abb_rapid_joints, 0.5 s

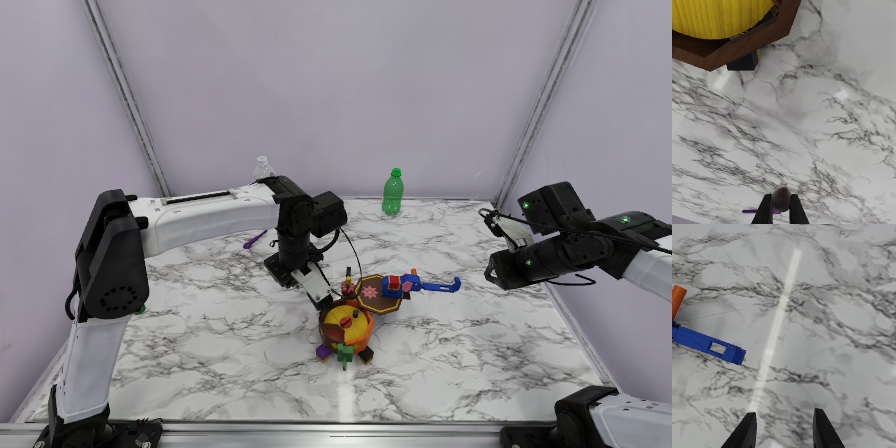R joints 20 59 54 -54 3 3, 247 -317 186, 51 14 -85, 27 -96 1, 29. L joints -53 120 108 -74 -11 86, 281 85 119, 20 8 -98, -66 75 -7, 12. Camera -174 1 659, 77 -1 -64, 0 -100 1
T_ROB_R: MoveAbsJ [20.3,59.2,54.4,-53.7,2.7,3.4], vmax, fine, tool0;
T_ROB_R: g_MoveTo 29.5;
T_ROB_L: MoveAbsJ [-52.8,120.4,107.8,-74.3,-11.2,86.1], vmax, fine, tool0;
T_ROB_L: g_MoveTo 12.0;

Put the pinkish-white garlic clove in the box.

T_ROB_R: g_MoveTo 29.7;
T_ROB_L: MoveAbsJ [-61.9,124.1,116.8,-79.1,-9.3,83.2], vmax, fine, tool0;
T_ROB_L: g_MoveTo 7.9;
